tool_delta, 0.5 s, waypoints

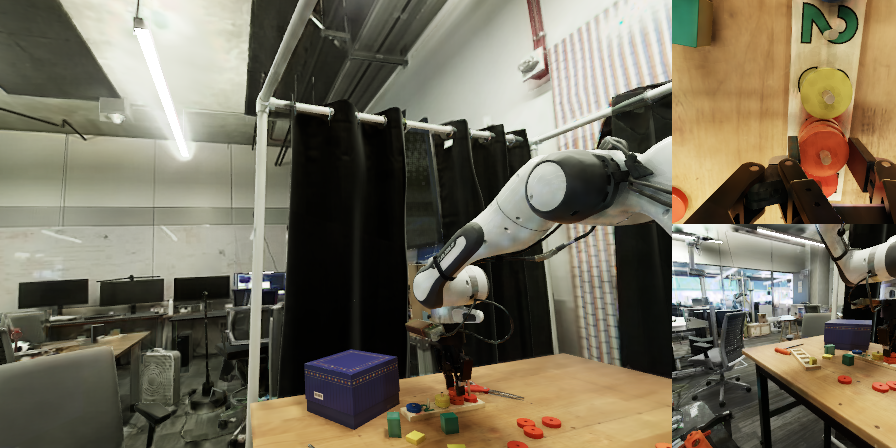R 294 320 907, 0 100 0, -26 0 96, 36. Camera 369, 1 -14 99, 100 5 0

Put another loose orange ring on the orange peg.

R499504505500500500517
